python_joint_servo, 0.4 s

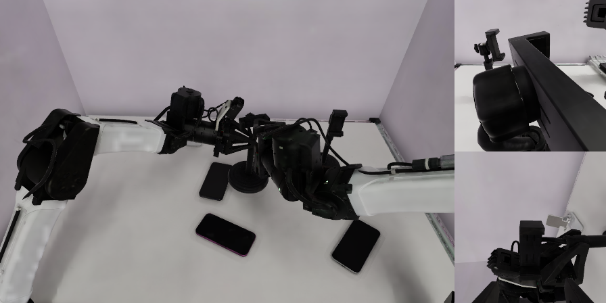R joints 57 95 60 23 42 95, 349 -61 266, 95 26 -16, -14 -9 -99, 59. L joints -34 133 99 18 58 12, 411 -50 196, -6 -99 -15, -100 6 3, 20. Camera -170 4 676, 75 1 -67, 2 -100 1
right.servo_j([1.002, 1.652, 1.043, 0.409, 0.730, 1.655])
right.gripper.move(0.059)
left.servo_j([-0.595, 2.320, 1.728, 0.306, 1.015, 0.207])
left.gripper.move(0.020)

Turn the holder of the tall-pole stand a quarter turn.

right.servo_j([0.922, 1.768, 1.128, 0.501, 0.634, 1.638])
left.gripper.move(0.000)
